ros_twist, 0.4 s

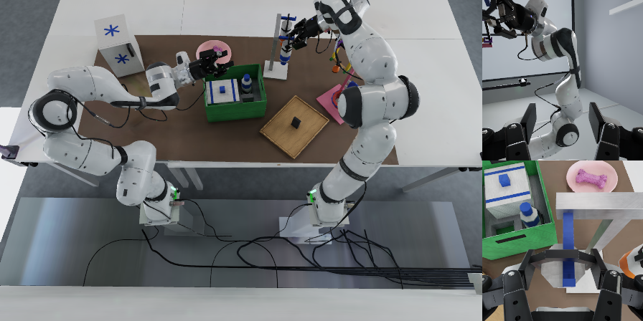R 616 -193 280, 8 71 -70, 99 -13 -1, 62. L 434 66 372, 10 -92 38, -4 37 93, 61. Camera -310 20 1193, 36 -1 -93, 1 -100 1

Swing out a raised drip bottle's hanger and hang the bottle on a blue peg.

right_twist: {linear: {x: 0.001, y: -0.001, z: -0.004}, angular: {x: 0.00, y: 0.00, z: 0.00}}
right_gripper: {position: 0.022}
left_twist: {linear: {x: 0.000, y: 0.000, z: 0.000}, angular: {x: 0.00, y: 0.00, z: 0.00}}
left_gripper: {position: 0.060}
